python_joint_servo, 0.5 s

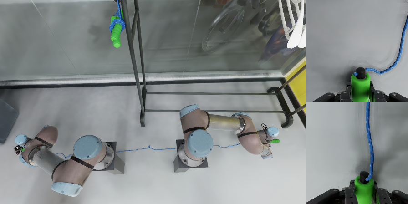R joints 5 27 20 -157 -91 5, 194 -1075 27, 0 -34 -94, 100 1 0, 32. L joints 155 27 21 -155 -82 -23, 196 1074 25, 0 34 -94, -100 0 0, 31. Camera -196 -41 1506, 50 -1 -87, -3 -100 -1
right.servo_j([0.082, 0.475, 0.355, -2.739, -1.595, 0.084])
right.gripper.move(0.032)
left.servo_j([2.701, 0.471, 0.362, -2.713, -1.426, -0.410])
left.gripper.move(0.031)

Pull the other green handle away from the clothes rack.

right.servo_j([0.083, 0.486, 0.342, -2.733, -1.594, 0.084])
right.gripper.move(0.000)
left.servo_j([2.701, 0.482, 0.344, -2.705, -1.426, -0.410])
left.gripper.move(0.000)
